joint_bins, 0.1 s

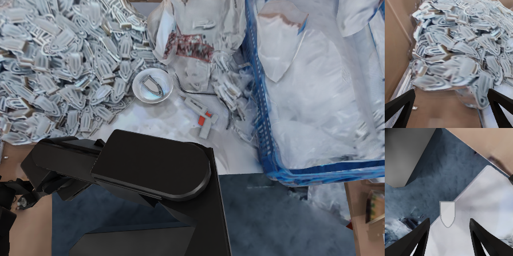R joints -71 -1 102 -66 -53 51 61, 391 75 34, -1 -1 -100, 81 58 -1, 54. L joints -4 -5 0 104 4 1 -31, 451 220 71, 94 -2 -35, -2 -100 -1, 99. Camera 326 -181 685, 27 -7 -96, -8 -100 5

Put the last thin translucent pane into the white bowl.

129 128 128 130 130 128 126 141 128 128 128 128 128 128 128 254
